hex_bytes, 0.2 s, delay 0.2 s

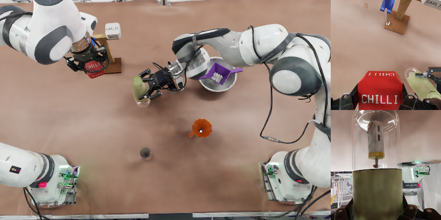R -137 919 413, -89 23 -40, 41 0 -91, 68. L -275 736 430, -2 100 4, 91 0 41, 62. Camera 1055, -1 94 33, 100 1 0

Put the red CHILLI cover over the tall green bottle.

800800800800800800AAC76D8BE7F9800800800BF2
